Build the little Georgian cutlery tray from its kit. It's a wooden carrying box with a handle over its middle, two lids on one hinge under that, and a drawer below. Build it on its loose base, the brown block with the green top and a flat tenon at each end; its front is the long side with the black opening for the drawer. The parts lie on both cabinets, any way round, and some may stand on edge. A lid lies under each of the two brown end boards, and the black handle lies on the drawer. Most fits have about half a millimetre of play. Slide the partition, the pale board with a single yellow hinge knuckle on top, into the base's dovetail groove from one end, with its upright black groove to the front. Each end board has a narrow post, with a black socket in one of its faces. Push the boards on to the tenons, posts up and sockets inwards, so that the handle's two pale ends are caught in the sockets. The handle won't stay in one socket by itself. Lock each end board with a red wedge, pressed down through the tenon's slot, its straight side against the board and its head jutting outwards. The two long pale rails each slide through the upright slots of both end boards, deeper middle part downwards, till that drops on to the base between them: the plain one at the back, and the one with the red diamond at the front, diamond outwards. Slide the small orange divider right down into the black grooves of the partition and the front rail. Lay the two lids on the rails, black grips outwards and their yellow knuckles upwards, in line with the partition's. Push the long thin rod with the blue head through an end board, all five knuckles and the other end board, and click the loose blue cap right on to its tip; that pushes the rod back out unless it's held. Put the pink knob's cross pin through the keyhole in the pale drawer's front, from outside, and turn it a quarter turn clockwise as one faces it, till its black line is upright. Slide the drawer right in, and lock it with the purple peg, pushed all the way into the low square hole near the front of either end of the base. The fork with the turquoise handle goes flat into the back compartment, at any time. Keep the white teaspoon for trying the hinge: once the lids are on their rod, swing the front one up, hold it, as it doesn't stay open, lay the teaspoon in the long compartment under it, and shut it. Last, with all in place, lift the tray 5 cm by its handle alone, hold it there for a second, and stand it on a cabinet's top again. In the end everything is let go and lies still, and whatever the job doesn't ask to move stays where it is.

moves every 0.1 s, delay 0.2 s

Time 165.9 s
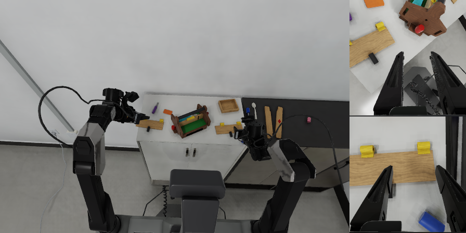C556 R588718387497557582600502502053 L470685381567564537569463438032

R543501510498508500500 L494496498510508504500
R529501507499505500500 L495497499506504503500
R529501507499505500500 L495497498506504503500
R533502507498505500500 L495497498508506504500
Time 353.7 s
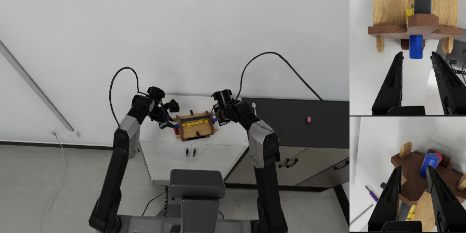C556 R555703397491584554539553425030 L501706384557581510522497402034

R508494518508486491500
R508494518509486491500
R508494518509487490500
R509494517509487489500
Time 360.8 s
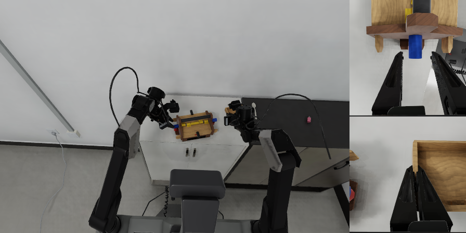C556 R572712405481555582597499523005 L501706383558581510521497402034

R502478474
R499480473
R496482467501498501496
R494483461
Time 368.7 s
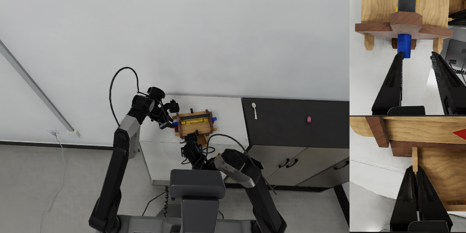C556 R519727370482550584598501521005 L501706383558581510521497402034

R497499501
R498499504
R498500505
R498499506
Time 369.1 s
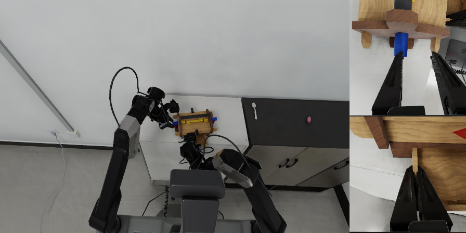C556 R519727371485550586599501516005 L501706383558581510521497402034

R499499504
hold
hold
hold
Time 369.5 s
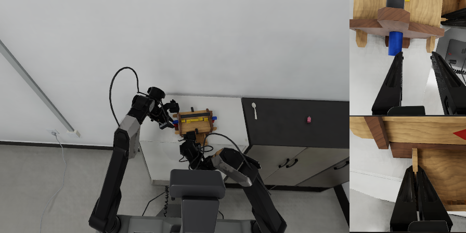C556 R518727373486549586599501516005 L501706383558581510521497402034

hold
L509486494507502499500
L518472488513504497500
L524464486517505496500
L525467490517505496500
L523486503516505496500
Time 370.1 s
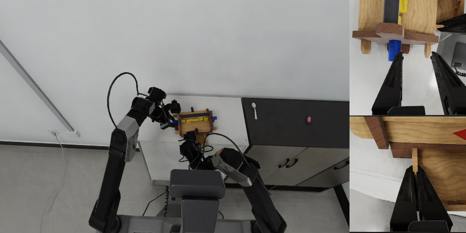C556 R518727373486549586599501516005 L504700382560578517519507402034

L523500513515505497500
L521512522514504498500
L520514524512504498500
L516515520509503498500
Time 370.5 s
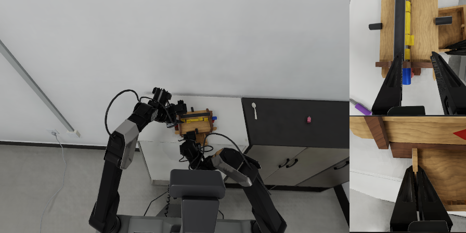C556 R518727373486550586599501516005 L513693385566568531514529405034

L516514514505502499500
L515512508
L515508506
L512507506
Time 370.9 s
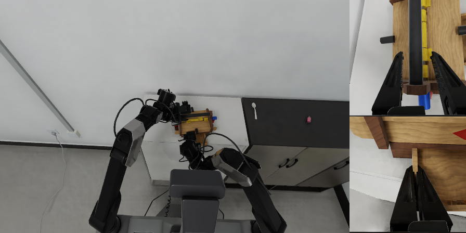C556 R518727373486550586599501516005 L519699392569563535512538408034

L510506505
L507504503
L505501500
L503500499
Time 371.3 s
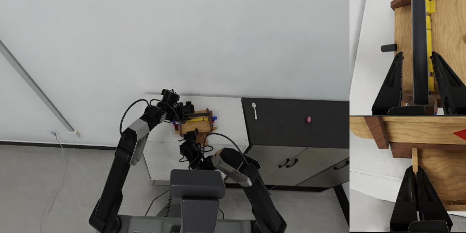C556 R518727373486550586599501516005 L522701394569563536512539409034

L502499499501500500466
L502500499501500500466
L502501499500500500479
L501500500500500500484
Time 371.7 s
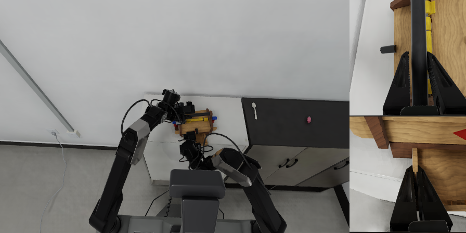C556 R518727373485550586599501516005 L523702394569563536511539409019

L501499500500500500484
L501498500501500499484
hold
hold
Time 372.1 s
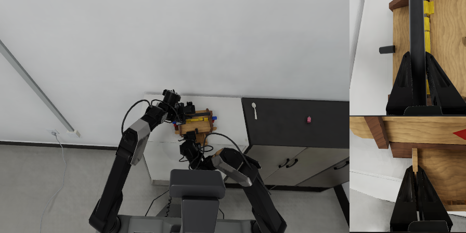C556 R518727373485550586599501516005 L523702394569563536511539409017

L500503500
L500506500
L500508500
L499510500
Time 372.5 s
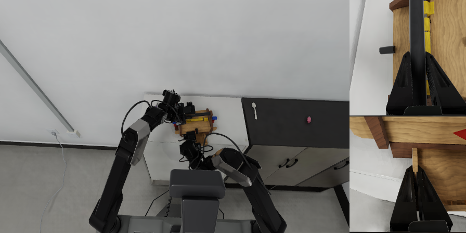C556 R518727373485550586599501516005 L523702394570562536512540409017

L499510499
L499510499
L498510499497500502490
L498510499497500502490
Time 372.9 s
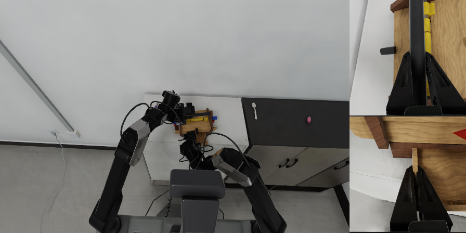C556 R519727373486550586599501516005 L524702394570560537512541410016

L499510499
L499509499
L499509499
L499509499
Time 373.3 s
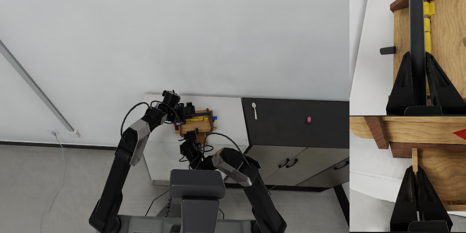C556 R519727373486550586599501516005 L524702394570561537512541409016

L499508499
R499501500500501499508 L499508499
R499503500499502499500 L499508499
R499503501499503499500 L499508499
R499502501 L499508499
R499503503 L499508499
R500503506 L499508499
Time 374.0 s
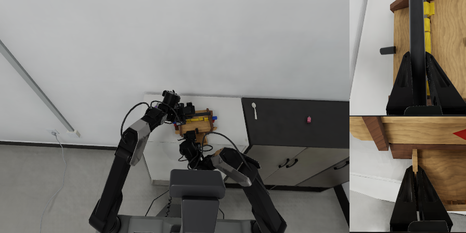C556 R519727374488550586599502514005 L524702394570561537512541410016

R500503505 L499508499
R499503505 L499508499
R499503507 L499508499
R499503506 L499508499
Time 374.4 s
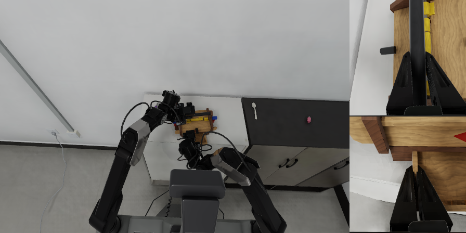C556 R518726375488550586599501513005 L524702394570561537512541410016

R499503503 L499508499
R499504501 L499508498
R499504500 L499508498
R499504500 L499508498
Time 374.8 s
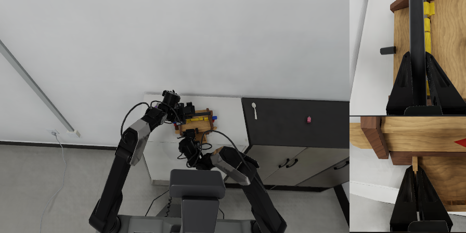C556 R518726376488550586599501513005 L524702395570561537512541410016

R499504500 L499508498
R500503500 L499508498
R500503499 L499508498
R500503499 L499508498
R500503499 L499508498
R500503499 L499508498
R500502499 L499508498
L499508498
R501501500499501500514 L499508498
R501501500499501500509 L499508498
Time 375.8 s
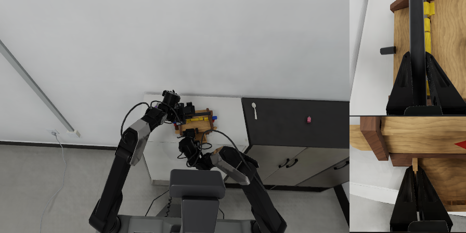C556 R518726377488550586599501513005 L524702395570561537512541410016

R502501500 L499508498
R502502499 L499508498
R502502499 L499508498
R502501500 L499508498
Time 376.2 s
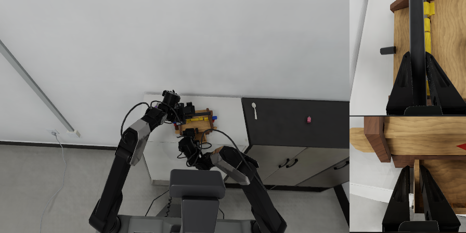C556 R517726377488550586599502513014 L524702395570561537512541410016

L499508498
R503486488 L499508498
R506471477 L499508498
R516468479502500501500 L499508498
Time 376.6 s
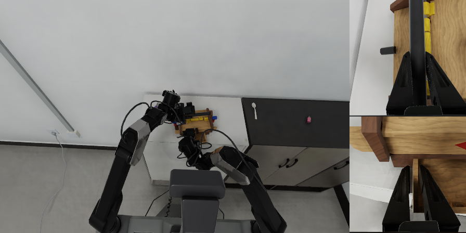C556 R518726376489550586599501512014 L524702395570561537512541410016

R526473487502501502500 L499508498
R536483492501504501500 L499508498
R528489497500503501500 L499508498
R528490498500503501521 L499508498
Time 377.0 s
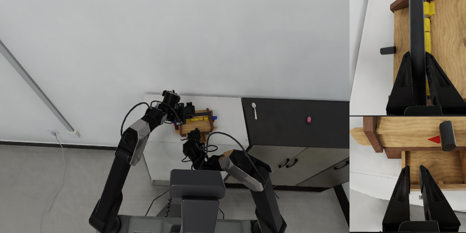C556 R525718369490550586599502511014 L524702395570561537512541410016

R532489497500503501521 L499508498
R540490496500504500513 L499508498
R527491498 L499508498
R527492501501503501500 L499508498
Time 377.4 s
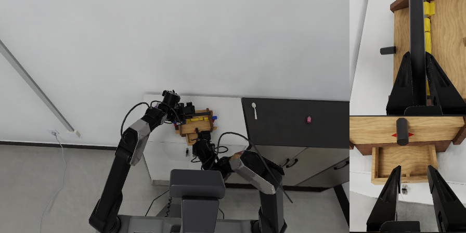C556 R536715368494551586600501507034 L524702395570561537512541410016

R532494502500503501500 L499508498
R542496502500504500500 L499508498
R529494502501503501500 L499508498
R529495504500504501500 L499508498
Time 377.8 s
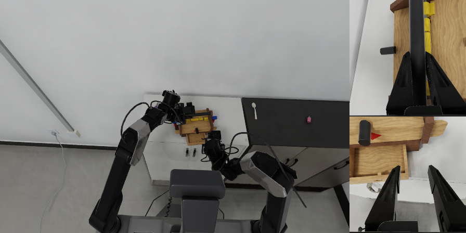C556 R547714367497551586600501503035 L524702395570561537512541410016

R533497506500503500500 L499508498
R541497507500504500500 L499508498
R529498505500504501500 L499508498
R529498506500504501500 L499508498
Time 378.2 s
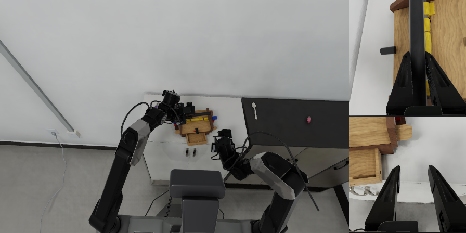C556 R559713368500551586600501500035 L524702395570561537512541410016

R533499507500503500500 L499508498
R542500509500505500500 L499508498
R529499506500504500500 L499508498
R529500507500504500500 L499508498
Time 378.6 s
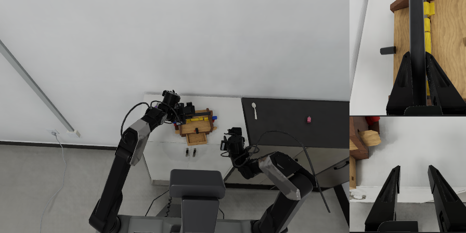C556 R569713370502552586600502497035 L524702395570561537512541410016

R532501508500503500500 L499508498
R542502510500505500500 L499508498
R530502507500504500500 L499508498
R529501508500504500500 L499508498
